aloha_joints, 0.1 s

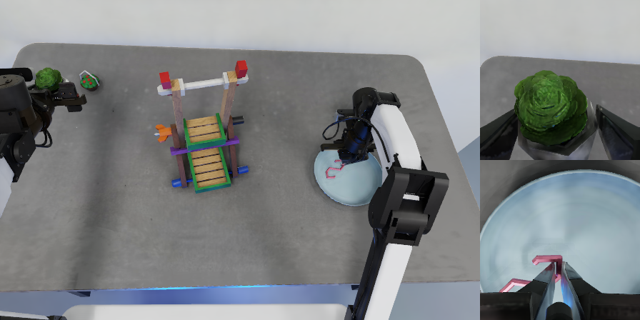R joints -5 129 113 -74 0 -8, 438 -350 50, -4 -1 -100, 4 -100 0, 5. L joints 5 87 72 -9 2 -2, 481 344 262, 90 7 -43, 10 -99 4, 64. Camera 3 -1 842, 48 -7 -88, -1 -100 8
[0.095, 1.510, 1.250, -0.154, 0.027, -0.037, 0.75, -0.091, 2.252, 1.981, -1.286, -0.002, -0.148, 0.05]

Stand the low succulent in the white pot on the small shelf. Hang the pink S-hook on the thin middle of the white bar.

[0.049, 1.339, 1.242, -0.332, -0.062, -0.111, 0.28, -0.091, 2.252, 1.981, -1.286, -0.002, -0.148, 0.00]
